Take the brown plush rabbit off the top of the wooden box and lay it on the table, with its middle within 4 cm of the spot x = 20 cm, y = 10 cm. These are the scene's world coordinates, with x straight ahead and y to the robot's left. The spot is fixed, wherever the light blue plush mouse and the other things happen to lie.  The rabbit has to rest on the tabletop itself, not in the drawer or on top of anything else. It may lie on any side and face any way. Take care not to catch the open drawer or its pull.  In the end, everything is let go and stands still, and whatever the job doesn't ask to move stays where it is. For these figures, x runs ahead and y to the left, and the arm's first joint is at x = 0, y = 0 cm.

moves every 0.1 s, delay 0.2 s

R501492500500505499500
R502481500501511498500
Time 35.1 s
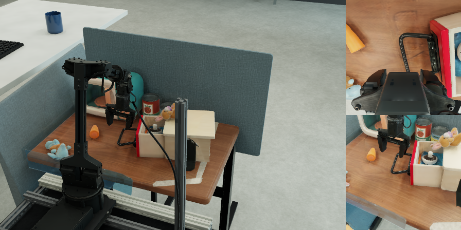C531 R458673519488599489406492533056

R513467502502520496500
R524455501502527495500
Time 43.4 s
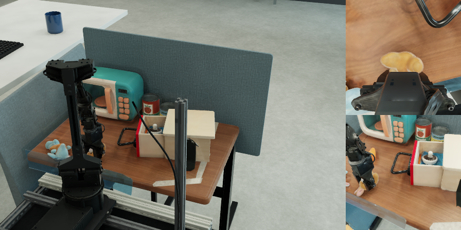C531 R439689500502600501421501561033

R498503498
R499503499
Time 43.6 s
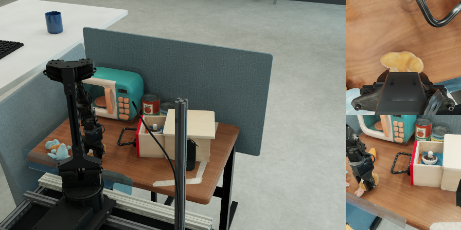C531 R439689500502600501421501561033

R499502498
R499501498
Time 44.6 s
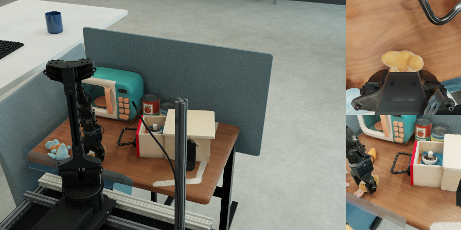C531 R439690499502600501421501561055

hold
hold
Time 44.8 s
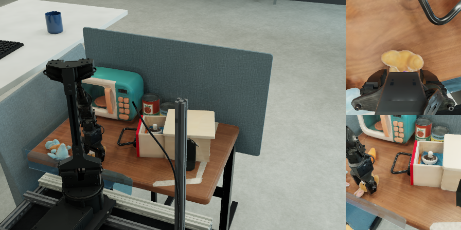C531 R439690499502600501421501561055

R500494500
R500489500
R500476500
R500464501
R500459502502500501500
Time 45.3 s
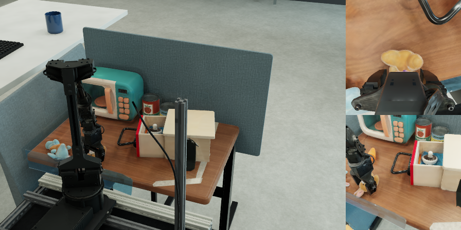C531 R439688498502600498421503561055

R500458504503500501500
R500468503
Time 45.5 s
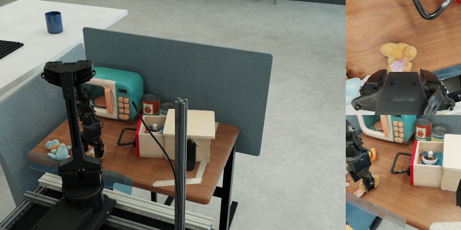C531 R439680498502600498421503561055

R500479502
R500489501
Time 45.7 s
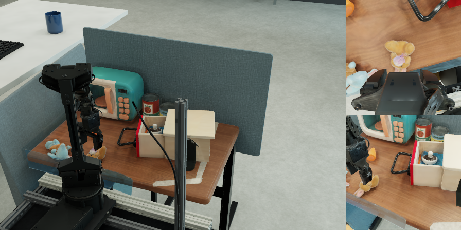C531 R439673498502600499421502561055

R500494501
R501497500
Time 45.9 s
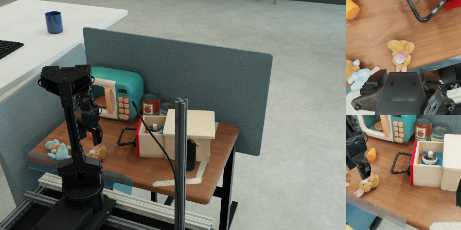C531 R439671499502600499421502561055

R501497500
R500497500
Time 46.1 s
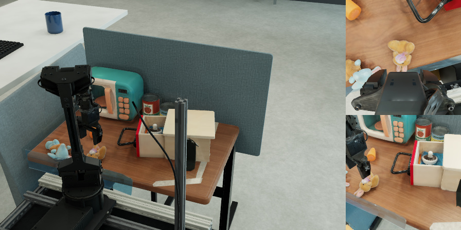C531 R439671499502600500421502561055

R500498500
R501498501
hold
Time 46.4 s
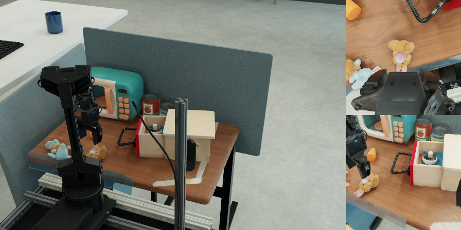C531 R439671498502600499421502561055

hold
hold
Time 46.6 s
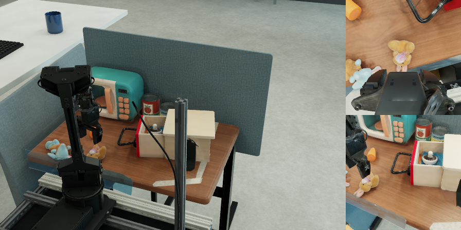C531 R439671499502600499421502561055

hold
hold
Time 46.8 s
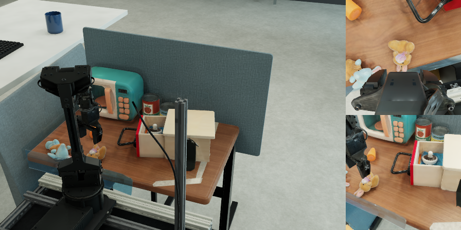C531 R439671499502600499421502561055

hold
hold
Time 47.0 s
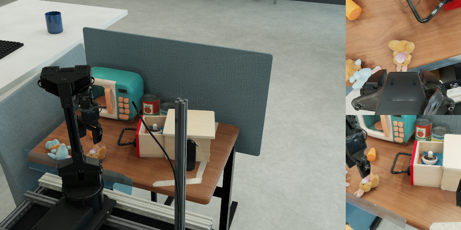C531 R439671499502600499421502561055

hold
hold
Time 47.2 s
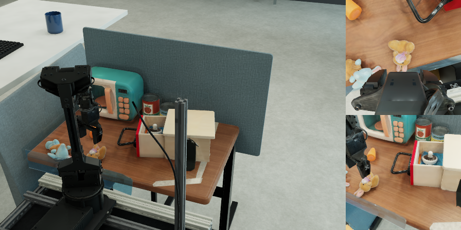C531 R439671499502600499421502561055

hold
hold
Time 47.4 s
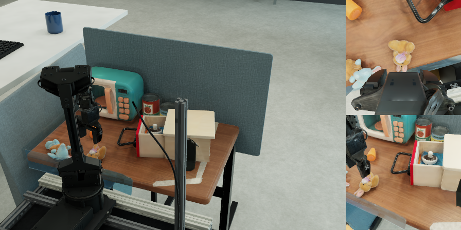C531 R439671499502600499421502561055

hold
hold
